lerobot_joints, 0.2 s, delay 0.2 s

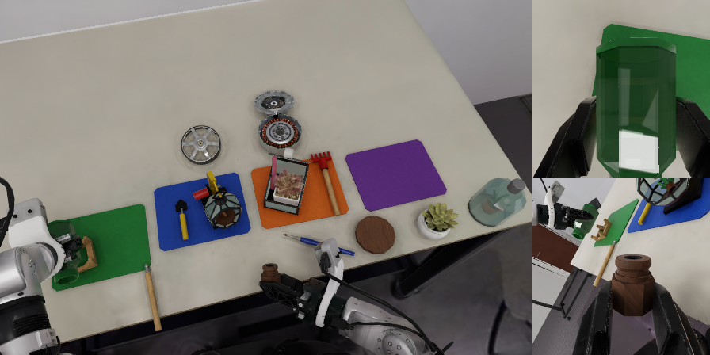R joints 13 -12 17 -25 51 36 14, 221 23 61, 60 78 -17, 43 -50 -75, 30. L joints -50 63 -21 42 -57 67 -6, 350 365 70, 49 11 -87, 21 -98 -1, 50. Camera 68 60 712, 47 -10 -88, -20 -98 0
{"right_j1.pos": 13.0, "right_j2.pos": -12.4, "right_j3.pos": 17.2, "right_j4.pos": -25.3, "right_j5.pos": 51.1, "right_j6.pos": 36.2, "right_j7.pos": 14.2, "right_grip.pos": 36, "left_j1.pos": -49.9, "left_j2.pos": 63.1, "left_j3.pos": -20.6, "left_j4.pos": 41.5, "left_j5.pos": -56.6, "left_j6.pos": 66.8, "left_j7.pos": -6.5, "left_grip.pos": 60}

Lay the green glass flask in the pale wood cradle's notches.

{"right_j1.pos": 13.0, "right_j2.pos": -12.4, "right_j3.pos": 17.2, "right_j4.pos": -25.3, "right_j5.pos": 51.1, "right_j6.pos": 36.2, "right_j7.pos": 14.2, "right_grip.pos": 0, "left_j1.pos": -49.4, "left_j2.pos": 60.1, "left_j3.pos": -23.1, "left_j4.pos": 46.2, "left_j5.pos": -54.0, "left_j6.pos": 62.5, "left_j7.pos": -8.9, "left_grip.pos": 9}
